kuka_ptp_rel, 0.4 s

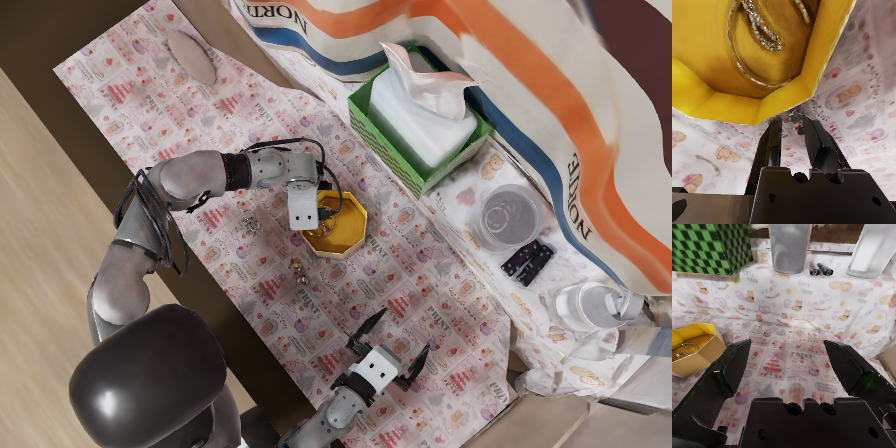R joints -3 -4 2 -39 2 40 11, 304 -125 122, 94 21 -28, 21 -98 0, 82. L joints -81 50 -87 33 8 -7 -62, 333 190 17, 7 7 -100, -83 56 -2, 22. Camera 214 -62 1072, 11 15 -98, 80 -60 0

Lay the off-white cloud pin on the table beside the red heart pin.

L: PTP_REL {A1 -5.94, A2 6.92, A3 2.07, A4 -10.19, A5 -2.52, A6 2.71, A7 -7.89}
L: GRIP(21.9)
